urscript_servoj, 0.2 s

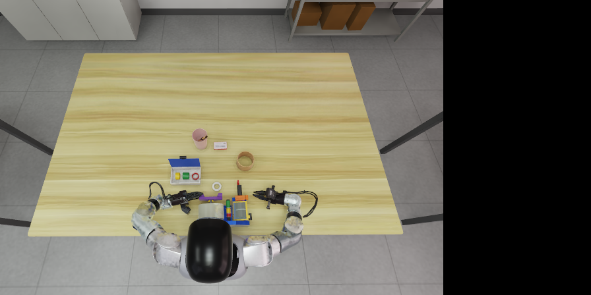R joints -25 -53 56 55 65 -45 81, 239 -185 56, 25 90 -35, -96 27 0, 7. L joints -47 50 -99 34 52 -27 71, 234 66 67, 22 -97 -2, 0 -2 100, 12. Camera 14 -26 1101, 40 0 -92, 0 -100 0
servoj([-0.4326, -0.9244, 0.9756, 0.9635, 1.1406, -0.7898, 1.4171]) # right
rq_move(233) # right
servoj([-0.8279, 0.8783, -1.7332, 0.5941, 0.9056, -0.4712, 1.2388]) # left
rq_move(220) # left

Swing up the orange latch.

servoj([-0.4253, -0.9572, 1.0013, 0.9526, 1.0911, -0.8206, 1.4161]) # right
rq_move(239) # right
servoj([-0.8269, 0.8783, -1.7332, 0.5941, 0.9055, -0.4691, 1.2388]) # left
rq_move(241) # left
